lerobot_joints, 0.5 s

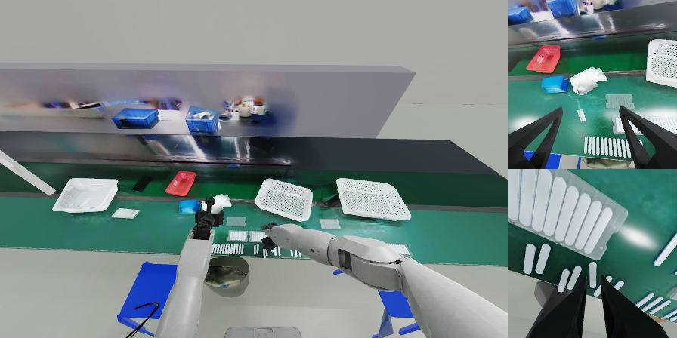R joints -45 -14 97 48 -95 -45 -24, 513 -43 19, 0 -1 -100, 42 -91 1, 22. L joints -5 8 -1 -93 2 36 -1, 604 280 250, 79 7 -61, -1 -99 -12, 90. Torso joints -39. Base. Camera 157 59 1012, 71 0 -70, 0 -100 0
{"right_j1.pos": -44.6, "right_j2.pos": -14.5, "right_j3.pos": 96.5, "right_j4.pos": 48.5, "right_j5.pos": -94.8, "right_j6.pos": -45.1, "right_j7.pos": -24.4, "right_grip.pos": 24, "left_j1.pos": -4.9, "left_j2.pos": 8.1, "left_j3.pos": -0.9, "left_j4.pos": -92.9, "left_j5.pos": 1.5, "left_j6.pos": 35.6, "left_j7.pos": -1.2, "left_grip.pos": 100, "t1.pos": -39.0, "forward.pos": 0.0, "left.pos": 0.0, "turn_left.pos": 0.0}

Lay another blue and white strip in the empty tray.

{"right_j1.pos": -43.3, "right_j2.pos": -13.4, "right_j3.pos": 94.5, "right_j4.pos": 46.2, "right_j5.pos": -91.3, "right_j6.pos": -45.2, "right_j7.pos": -22.7, "right_grip.pos": 12, "left_j1.pos": -4.9, "left_j2.pos": 8.1, "left_j3.pos": -0.9, "left_j4.pos": -92.9, "left_j5.pos": 1.5, "left_j6.pos": 35.6, "left_j7.pos": -1.2, "left_grip.pos": 99, "t1.pos": -39.0, "forward.pos": -0.1, "left.pos": 0.0, "turn_left.pos": 0.0}
